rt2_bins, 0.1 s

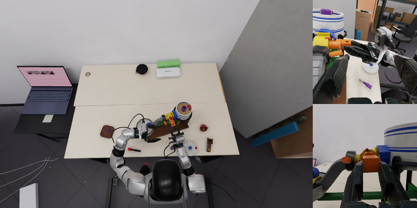R 320 -56 207, 89 26 37, 28 -96 -1, 22. L 259 32 246, 5 -99 -10, -99 -7 16, 69. Camera 20 39 1116, 44 0 -90, -2 -100 -1

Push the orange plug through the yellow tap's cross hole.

0 130 128 128 128 128 128 225 128 128 128 128 128 128 37
